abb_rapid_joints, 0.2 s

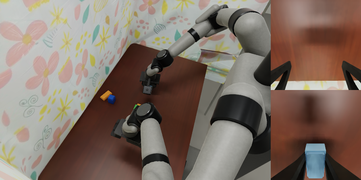R joints -46 54 -76 -108 -17 34 -54, 371 -182 33, 0 1 -100, 97 22 0, 30. L joints -55 73 -75 -141 -6 59 -58, 302 189 170, -1 1 -100, -100 -2 1, 89. Camera 155 460 930, 25 -53 -81, -91 -43 0
T_ROB_R: MoveAbsJ [-45.5,54.0,-75.7,-107.7,-16.8,34.2,-53.8], vmax, fine, tool0;
T_ROB_R: g_MoveTo 30.5;
T_ROB_L: MoveAbsJ [-54.8,73.1,-74.8,-141.1,-6.3,58.8,-58.3], vmax, fine, tool0;
T_ROB_L: g_MoveTo 89.2;

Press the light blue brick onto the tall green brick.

T_ROB_R: MoveAbsJ [-49.4,52.5,-76.1,-113.8,-14.0,43.3,-57.3], vmax, fine, tool0;
T_ROB_R: g_MoveTo 11.7;
